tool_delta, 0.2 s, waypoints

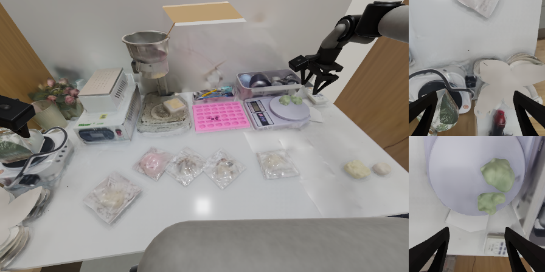R 374 305 534, 0 100 3, -20 -3 98, 63. L -379 243 196, 0 100 -1, -2 -1 -100, 88. Base. Camera 427, 0 72 69, 100 0 0

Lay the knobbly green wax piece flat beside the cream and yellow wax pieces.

R506524521501501507499 L500500500500500500501 B500500500
